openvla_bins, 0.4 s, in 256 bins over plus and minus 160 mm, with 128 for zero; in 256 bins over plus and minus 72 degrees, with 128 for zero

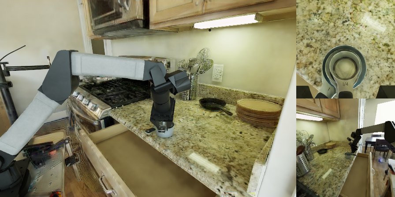R 57 116 564, 16 59 79, 96 8 -26, 32. Camera 361, -3 -94 -33

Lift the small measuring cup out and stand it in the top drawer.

128 126 127 128 128 128 0
